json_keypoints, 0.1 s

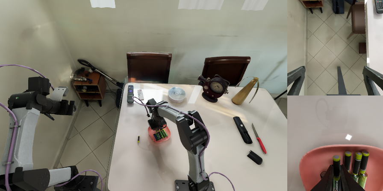R 328 -116 33, 2 1 -100, 43 -90 0, 10. L 277 356 305, 48 1 -88, -1 -100 -2, 90. Camera -109 -49 885, 64 2 -76, 4 -100 0
{"right": {"points": [325.8, -117.5, 153.3, 321.9, -102.4, 33.4, 334.6, -129.2, 33.2]}, "left": {"points": [218.9, 355.0, 410.2, 276.3, 301.3, 304.3, 277.7, 410.8, 306.1]}}

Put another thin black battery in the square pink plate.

{"right": {"points": [326.4, -116.4, 141.5, 320.9, -106.1, 21.5, 331.2, -127.8, 21.5]}, "left": {"points": [218.8, 355.1, 410.2, 276.2, 301.4, 304.3, 277.5, 411.0, 306.1]}}
